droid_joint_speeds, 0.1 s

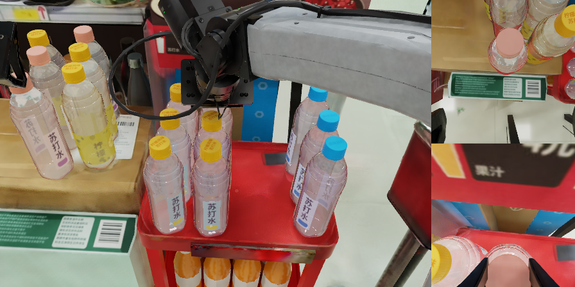R joints 37 100 84 -37 25 28, 404 -9 195, 69 1 -72, 1 -100 0, 30. L joints 13 78 98 -83 7 12, 281 278 306, 47 -1 -88, 1 -100 1, 98. Camera -85 1 551, 72 -2 -70, -1 -100 1

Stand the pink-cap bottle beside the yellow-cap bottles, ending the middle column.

[0.00, -0.01, -0.08, 0.03, -0.13, -0.05, 0.79, 0.00, 0.00, 0.00, 0.00, 0.00, 0.00, 0.00]
